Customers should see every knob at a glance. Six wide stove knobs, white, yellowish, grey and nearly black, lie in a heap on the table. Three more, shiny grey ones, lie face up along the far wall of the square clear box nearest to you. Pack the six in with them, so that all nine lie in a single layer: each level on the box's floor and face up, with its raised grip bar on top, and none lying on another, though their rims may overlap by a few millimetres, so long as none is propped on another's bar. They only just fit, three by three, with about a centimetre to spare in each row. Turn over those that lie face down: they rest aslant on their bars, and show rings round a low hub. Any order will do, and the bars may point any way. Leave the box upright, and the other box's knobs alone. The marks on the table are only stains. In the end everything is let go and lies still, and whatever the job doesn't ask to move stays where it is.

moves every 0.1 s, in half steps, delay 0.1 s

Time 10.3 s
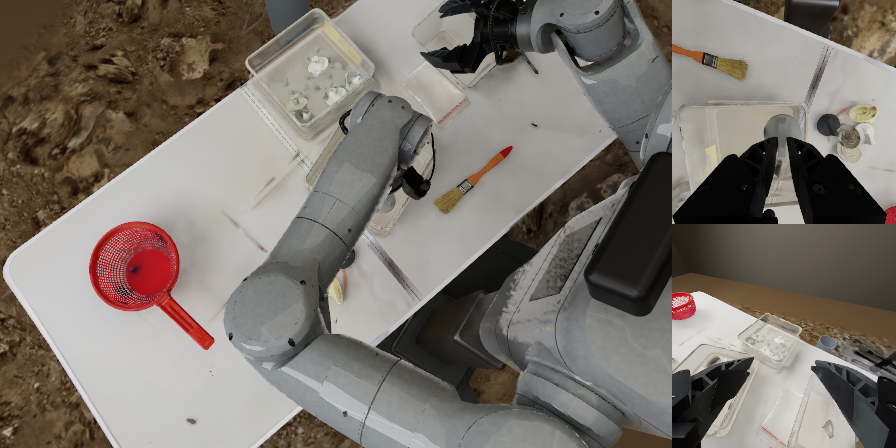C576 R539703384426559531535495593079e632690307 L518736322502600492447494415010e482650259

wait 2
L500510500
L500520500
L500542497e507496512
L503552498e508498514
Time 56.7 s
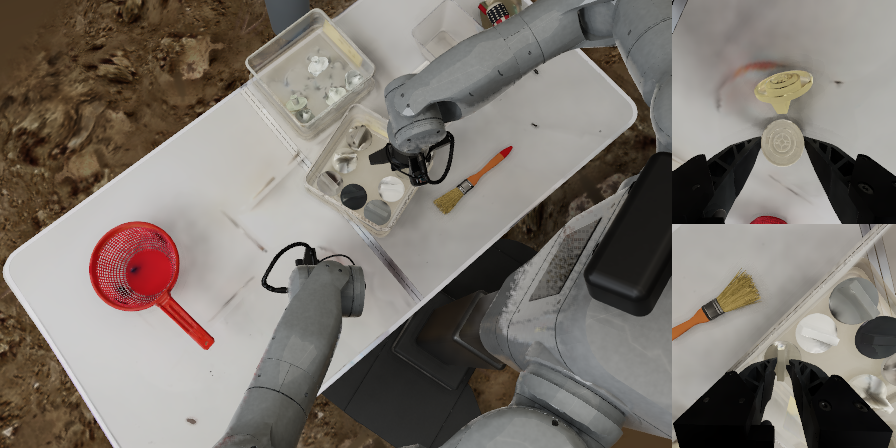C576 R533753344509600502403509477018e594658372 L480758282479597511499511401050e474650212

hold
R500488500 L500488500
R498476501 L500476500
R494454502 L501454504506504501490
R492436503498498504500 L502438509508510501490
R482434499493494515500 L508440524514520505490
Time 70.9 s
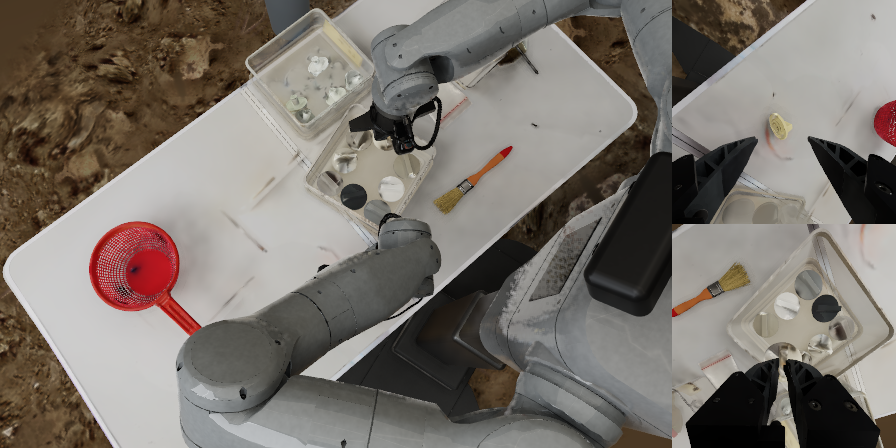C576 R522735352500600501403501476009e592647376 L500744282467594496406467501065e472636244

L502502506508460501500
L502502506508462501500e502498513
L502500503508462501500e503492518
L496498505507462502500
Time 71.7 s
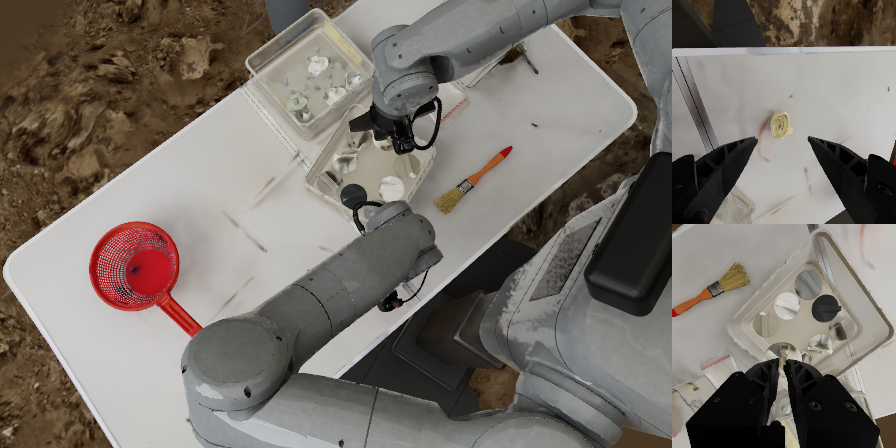C576 R522735352500600501403501476009e592647376 L501744283469594488422468446065e473639244

L496500505510464503500
L495500504508462501500
L500500503507460500500
L501500504508460501500e500494507
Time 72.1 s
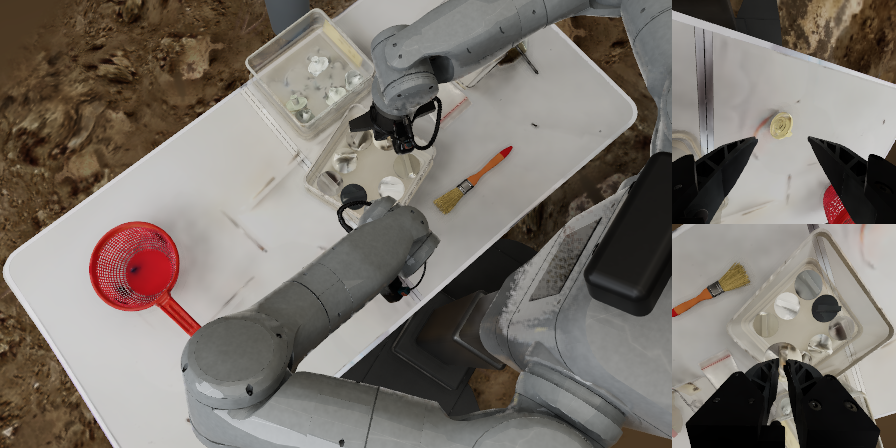C576 R522735352500600501403501476009e592647376 L500744283472595485441471424065e473638245

L502500503508462501500e500488510
L495498504508464504500
L497500502507462502500
L502502503507460500500
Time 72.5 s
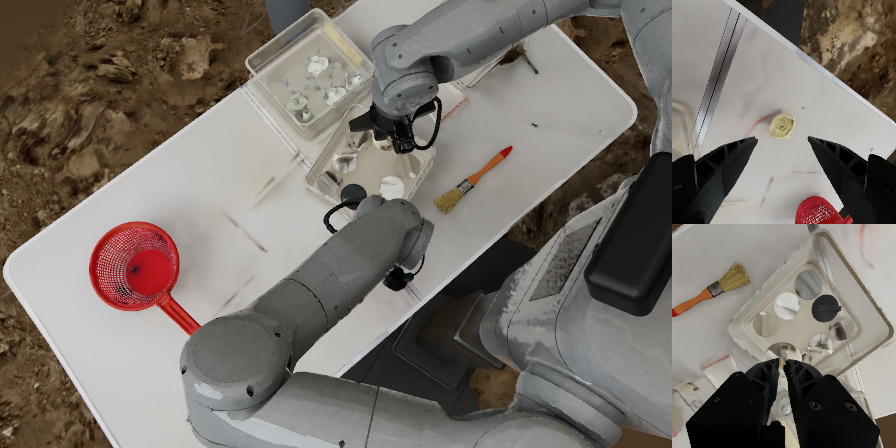C576 R522735352500600501403501476009e592647376 L500744283476595483469475408065e473638244

L501502504508460501500e498502494
L501502504508462501500e499498496
L498500504508462501500
L500500503508460501500
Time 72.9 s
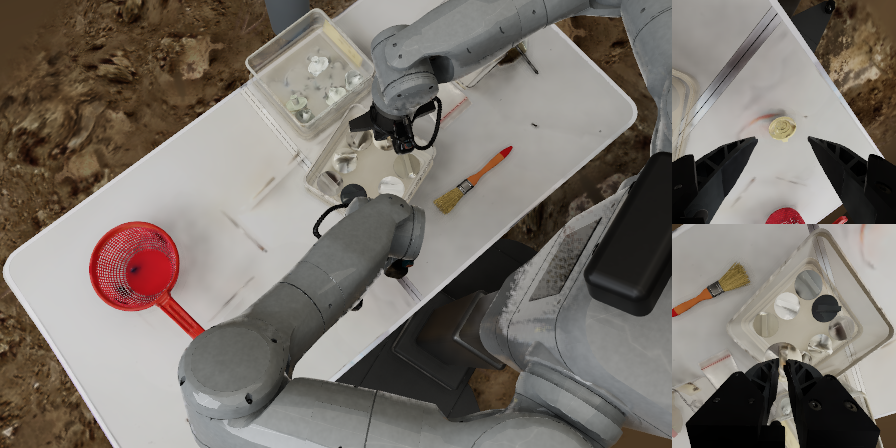C576 R522735352500600501403501476009e592647376 L501744283480596482493480402065e472639243

L502500503508462501500
L502500503506478501500
L501502504502494499500
hold
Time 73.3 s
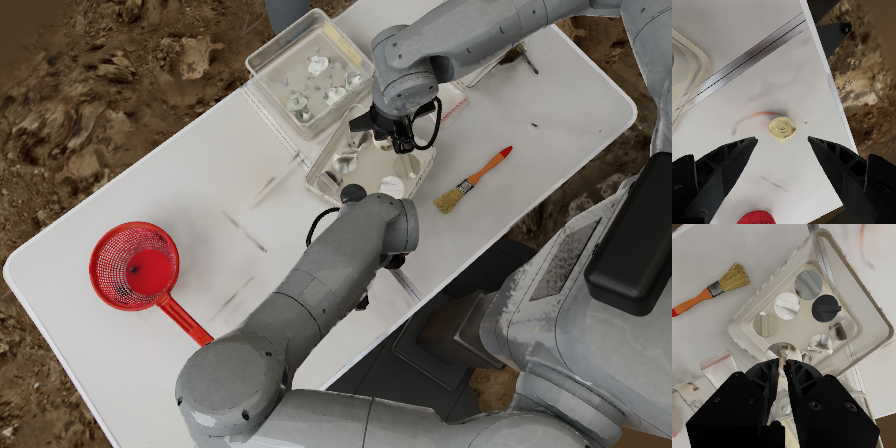C576 R522735352500600501403501476009e592647376 L500744283482597482513484402065e472642239

hold
hold
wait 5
R499510498 L495514496
R497522500 L492528493
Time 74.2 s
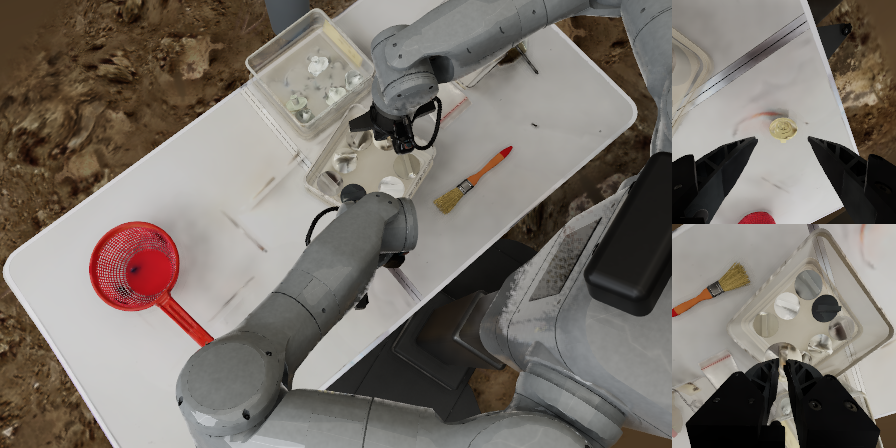C576 R521735352500600501403500476009e592648376 L500745284483597482513484402065e472643239

R500540497497500500492 L487550485
R503548498 L484562482500500503500
R506548498 L485560479
R504532495498500497492 L493538483
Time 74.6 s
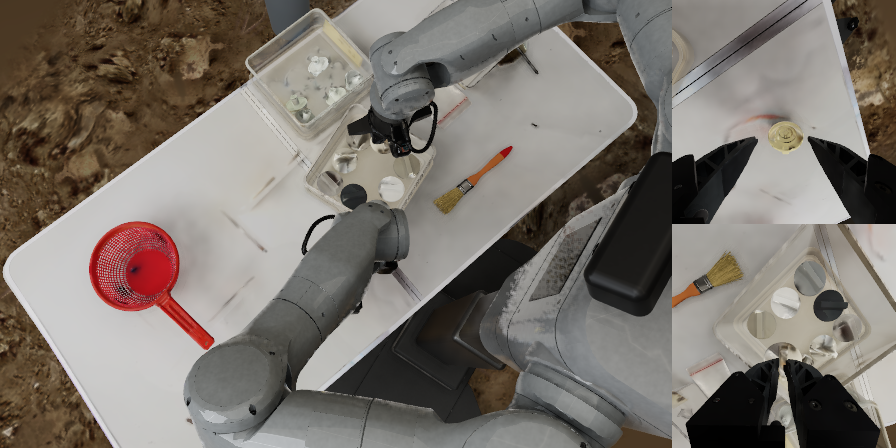C576 R521742352500600500403500476009e591650375 L498754282482597483513485402065e473647239

R504530495 L497516492
R500530497497498500492 L498504497
R502530496
R502526496
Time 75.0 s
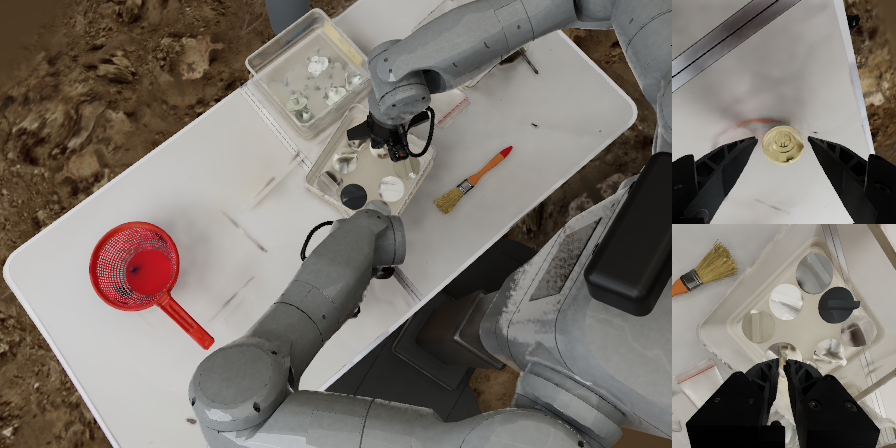C576 R521747352500600499403500476009e590652374 L497757281482597482513484402065e474649238

R502522496
R502518496
R502514496499500498492
R502512496
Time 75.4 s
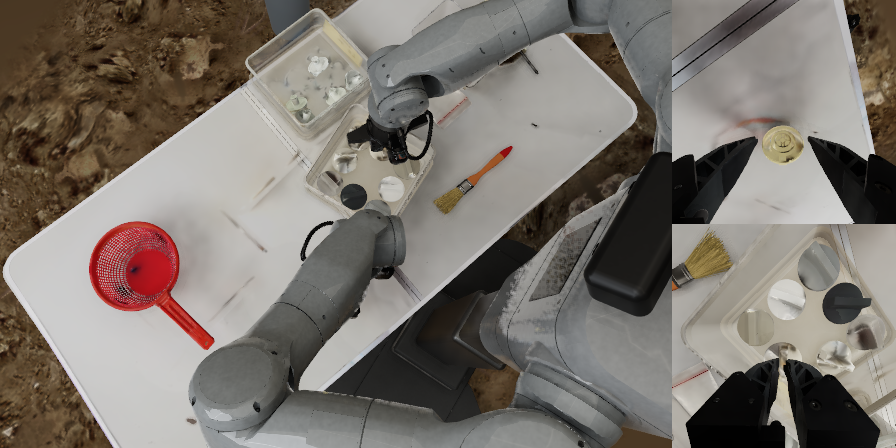C576 R521751352501600499403500476009e589653374 L497757281482597482513484402065e474649238

R502514496
R502514496
R502512496
R502506496497500500514 L500500500500500500469
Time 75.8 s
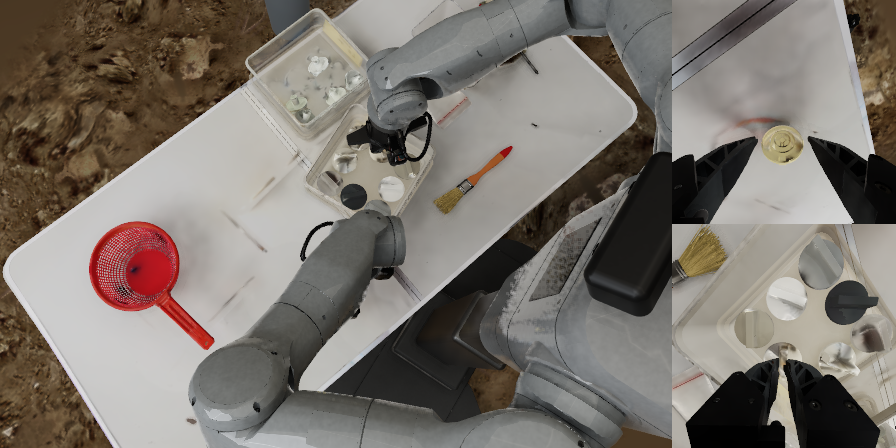C576 R521753352501600498403500476009e589654373 L497757281482597482513484402065e474649238

R502504496497500500509 L500500500500500500469
R500502497500500500506 L500500500500500500481
L500500500500500500487
L500500500500500500487
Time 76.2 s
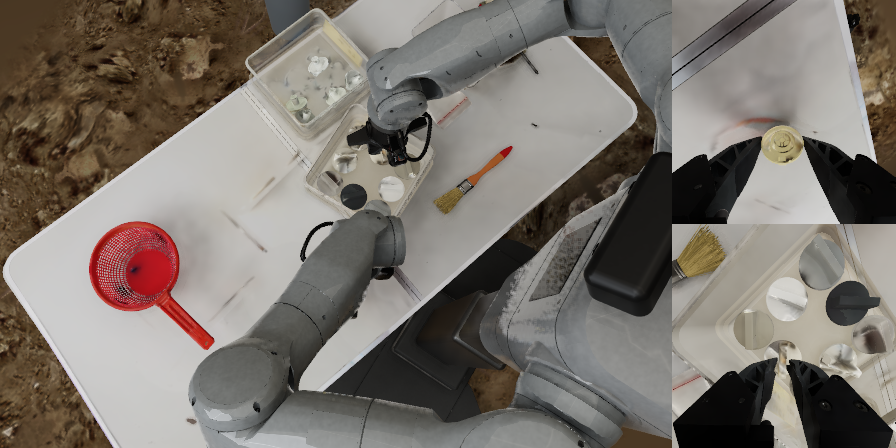C576 R521754352501600498403500476018e589654373 L497757281482597482513484402049e473648238

L500500500500500500487
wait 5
R500488500 L500488500
R500476500 L500476500
R498452504498502501500 L499456506501508502490
R496434508496502501500 L499442513505514504490
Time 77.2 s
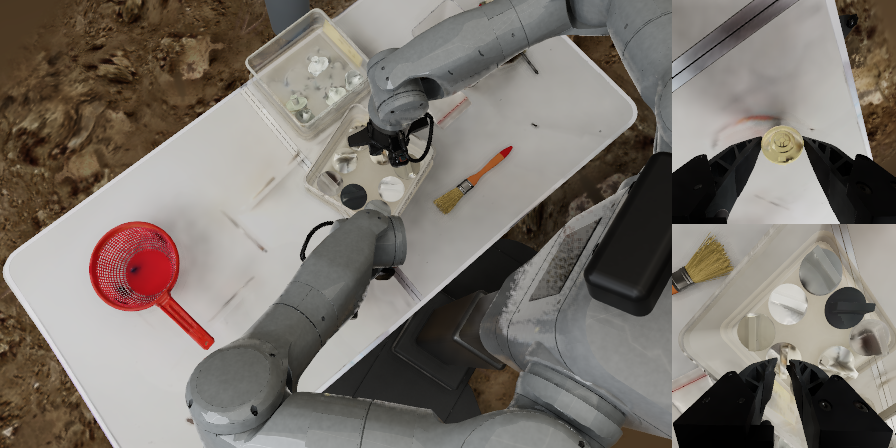C576 R522751351502600497403501476018e589653374 L497754280482597482512484402049e473647238

R487430502491504502500 L497442530509524508490
R482434496487506502500 L496450542510530510490
R474446485481508501500 L498460551513536511490
R466454478478510501500 L498464551513536511490
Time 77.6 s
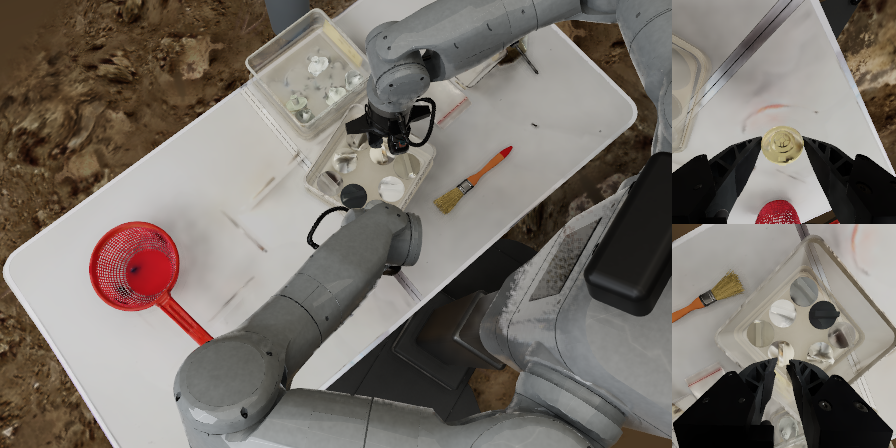C576 R520739349502599488402499479018e591649375 L497744287474596492495491401049e472639240

R461462474478510504500 L499466550511536512490
R463464473478510504500 L499468550512536513490
R465468476478510501500 L499470546514536512490
R468470476478508501500 L499472543513536511490
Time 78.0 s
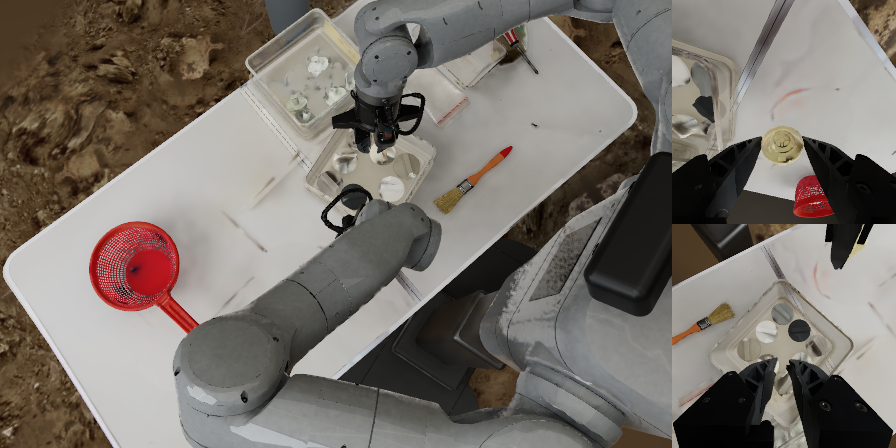C576 R514731343500596472401496486018e589649375 L496737297466594509470498405049e472633245

R470470480478510501504 L498474538511536512490
R471472481478510501500 L500476537511536512490
R474476482478510501500 L499478533511534512490e499482498
R479480481478510501500e490494500 L499478533511534512490e498482494
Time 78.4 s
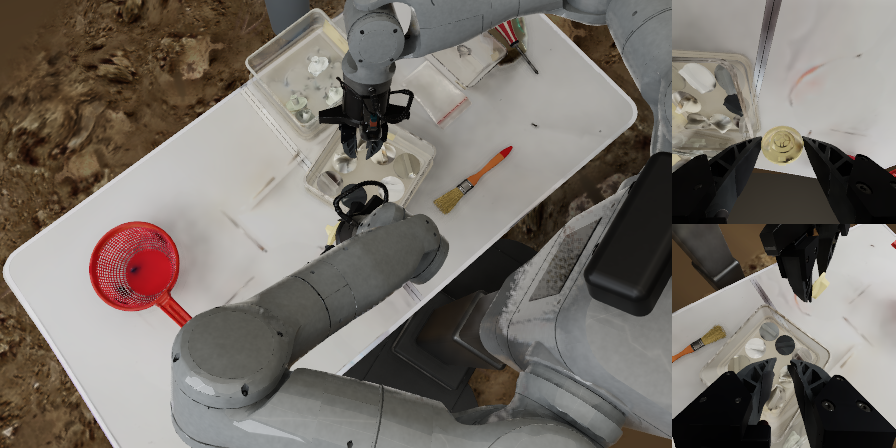C576 R508725337497590457400494494021e586650375 L496732306463589527446503416049e472627246

R481482484477510499500e493494500 L500480527511534512490
R480482490478510501500 L497482527511536512490
R480482490478510501500 L499484523511536512490
R483486487478510501500 L497484520511534512490
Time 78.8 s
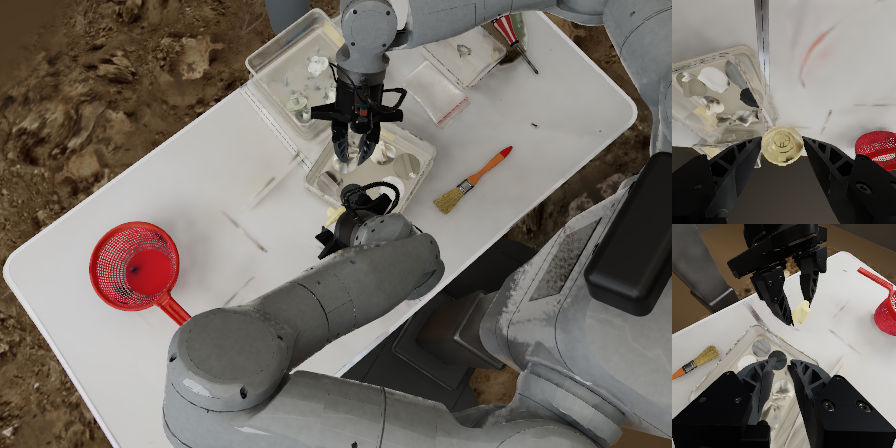C576 R504721333493581441400493503021e585650374 L496728314466582546424505435049e472623245

R486488491477510499500 L497488517511534512490
R487490492476510501500 L496488515511534512490
R488492494478510501505 L497490512511534512490
R492494493480510500505 L495492511510532510490
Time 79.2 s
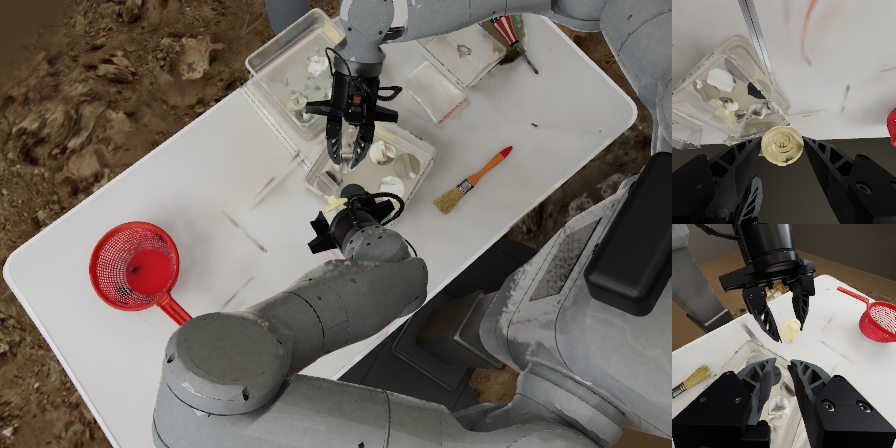C576 R502718331489571431401494509022e585652374 L497725317472575560411503454049e472619244

R495496496486506501500 L495496504505518506490
R497498500486506501500e498496501 L494496505506518508490
R495494496483508500500e497498500 L497494510510526510490
R496498505489506498500 L494496505506520508490e498496487
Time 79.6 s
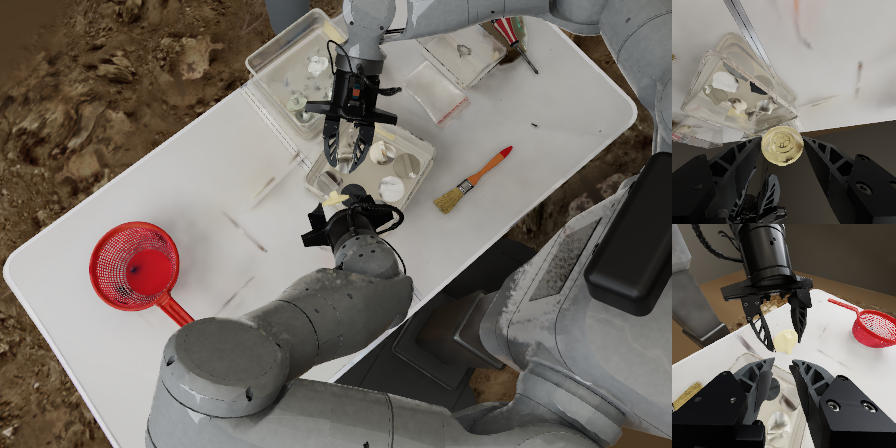C576 R501717329486562423401495515025e585654373 L497724319480570568404500472049e472616243

R495498504486506501500 L494496505507522510490e497496485
R494498499480508500500 L496494508512530509490
R497500500477510499500 L492498503511532512490
R498500501478510501500 L490498503512532513490
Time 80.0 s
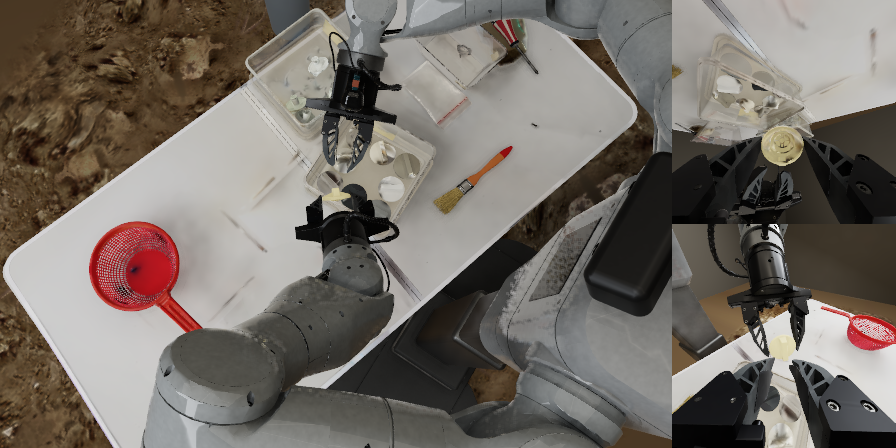C576 R500716329482552416402498520025e585655372 L498723321491564576400495492049e472615241

R500502503484508499500 L494500502511532512490
R500502503489506498500 L493500500511532512490
R498500501496504501500 L494500502509524508490
L493502500505514506490
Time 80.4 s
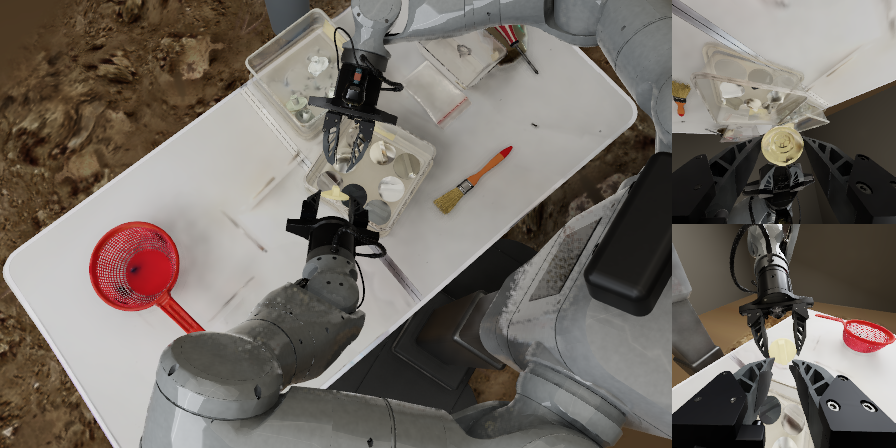C576 R500716329478543413403500525025e586657371 L497723321504557582402488514049e472614240

Re496488505 L498500501502506503490
Re495488504
R499500506
hold
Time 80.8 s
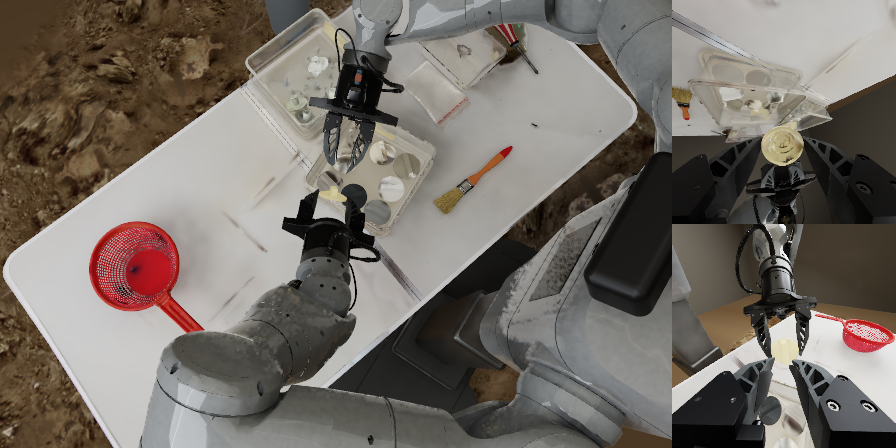C576 R500716329477543413403500525025e586657372 L497723321507556582403485518049e472614240

hold
hold
hold
hold
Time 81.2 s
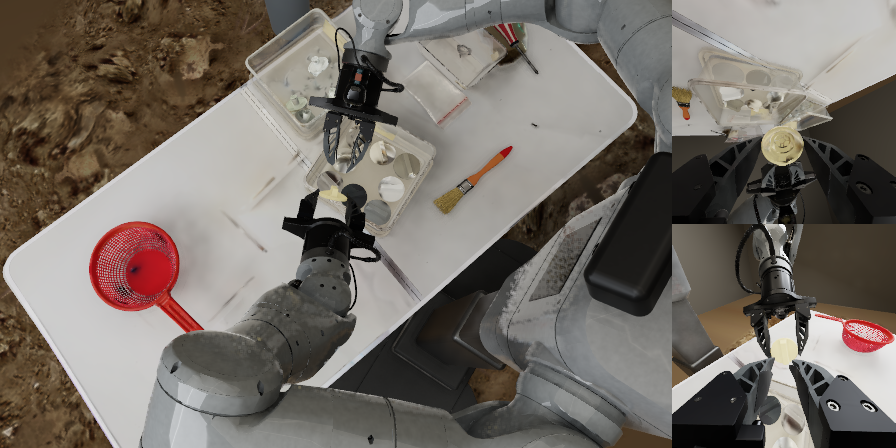C576 R500716329477543413403500525025e586657372 L497723321507556583403485518049e472614240

hold
hold
R498504491500498503500
R497508485499496506500
R494514475500494510500
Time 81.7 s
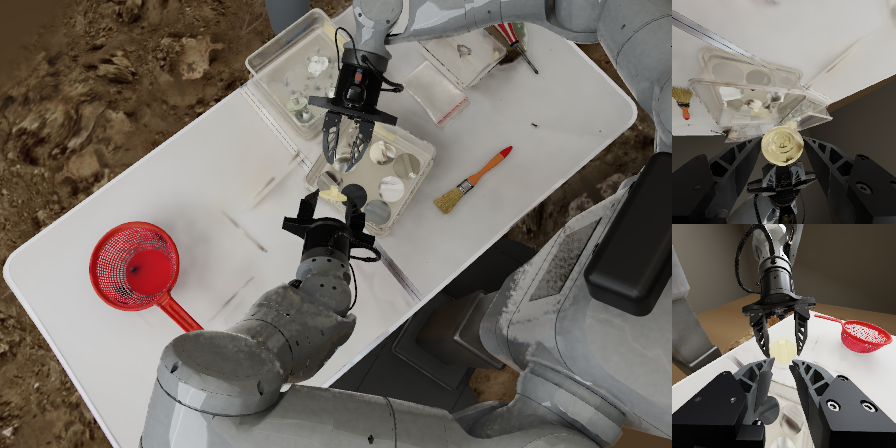C576 R499716328477543413403498524025e585657372 L497723321507556583403485518049e472614241

R493516470501492512500
R496514471500492510500
R497510480500496507500
R500510483502496506500
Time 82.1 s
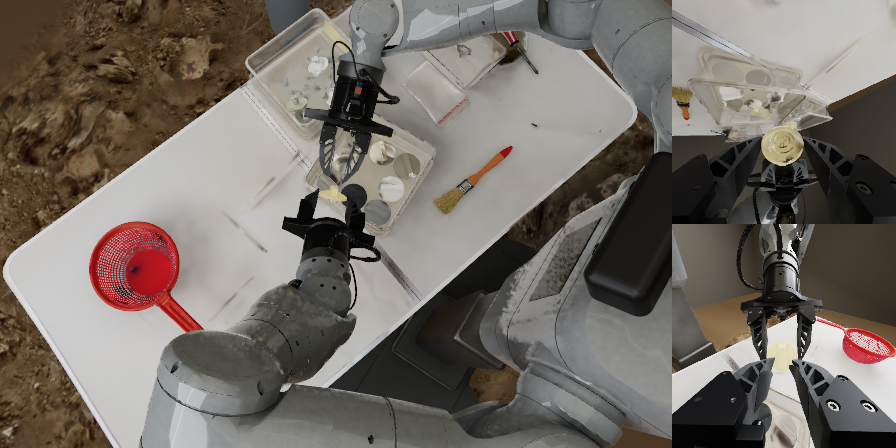C576 R497718324477542412403490521025e583658371 L497723321507556583403485518049e472614241

R500506483500494507500
R500506483500494507500
R499508486500496507500
R499506486500496507500
